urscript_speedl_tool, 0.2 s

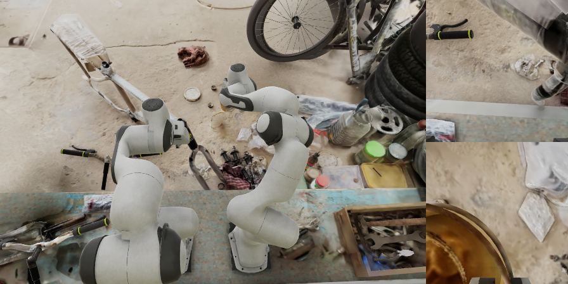R 133 1139 879, 2 100 2, 51 1 -86, 6. L -180 937 494, 2 100 -2, 100 -2 7, 78. Camera 1390, 1 88 48, 100 -2 0

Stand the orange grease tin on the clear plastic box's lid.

speedl(in_tool([0.142, -0.010, -0.161, -0.02, -0.01, 0.00]), a=5) # right
rq_move(255) # right
speedl(in_tool([0.000, 0.000, 0.000, 0.00, 0.00, 0.00]), a=5) # left
rq_move(0) # left
